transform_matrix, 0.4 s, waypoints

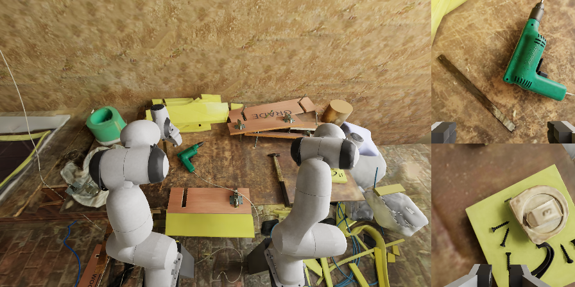R 458 -719 90, 2 0 -100, -56 -83 -1, 14. L 598 305 213, -1 0 -100, -55 -84 0, 76. Camera -117 35 1091, 62 -2 -79, -4 -100 -1
right matrix: 0.832 -0.555 0.020 0.458 -0.555 -0.832 -0.003 -0.719 0.018 -0.008 -1.000 0.090; gripper: 0.014
left matrix: 0.835 -0.550 -0.007 0.598 -0.550 -0.835 0.001 0.305 -0.006 0.002 -1.000 0.213; gripper: 0.076

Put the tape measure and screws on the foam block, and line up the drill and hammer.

right matrix: 0.891 -0.455 -0.005 0.445 -0.455 -0.891 -0.003 -0.645 -0.003 0.005 -1.000 0.124; gripper: 0.054
left matrix: 0.835 -0.550 -0.007 0.598 -0.550 -0.835 0.001 0.305 -0.006 0.003 -1.000 0.213; gripper: 0.078
